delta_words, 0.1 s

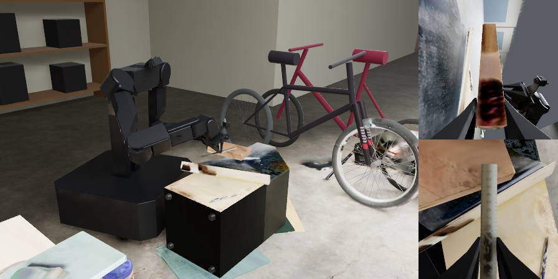R 45 646 1627, 35 89 29, 61 2 -79, 19. L 57 698 1835, 47 0 -88, 1 -100 0, 31. Camera 802, 0 34 94, 100 0 0

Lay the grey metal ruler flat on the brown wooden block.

R right 18 up 13 away 21 tipright 2 close 19 L tipaway 0 close 31
